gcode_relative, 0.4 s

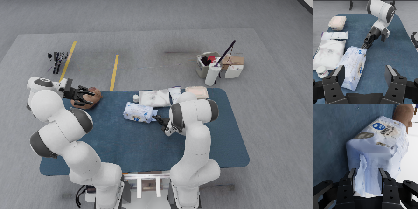R 474 -51 61, 53 77 -36, 8 38 92, 32. L 449 354 369, 3 -87 -50, -100 -4 0, 59. Camera -199 -46 1258, 56 -1 -83, -1 -100 1

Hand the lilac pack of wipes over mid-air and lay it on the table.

T1 G91 G1 X0.0 Y0.1 Z-0.1 A0.1 B-0.1 C-0.2 S0.0
T2 G91 G1 X0.5 Y0.7 Z0.7 A-0.1 B-0.2 C-0.1 S59.0
